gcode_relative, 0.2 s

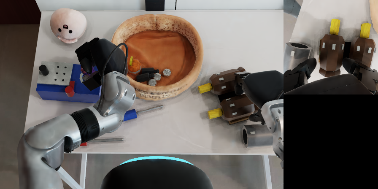R 336 -202 46, 1 15 -99, 91 40 7, 52, tips -17 52 129, -19 114 126, -50 44 58. L 384 159 103, 6 73 -68, 98 -18 -11, 25, tips 9 67 123, 11 101 130, 46 41 54. Camera 1 3 849, 40 4 -92, 3 -100 -3

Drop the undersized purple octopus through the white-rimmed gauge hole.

T1 G91 G1 X-13.0 Y-10.1 Z20.6 A-3.0 B-1.2 C-3.8 S62.2
T1 M100 (thumb) -0.2 -1.1 0.0
T1 M100 (index) -0.3 1.2 0.1
T2 G91 G1 X0.9 Y0.9 Z-5.9 A3.7 B0.0 C0.0 S19.0
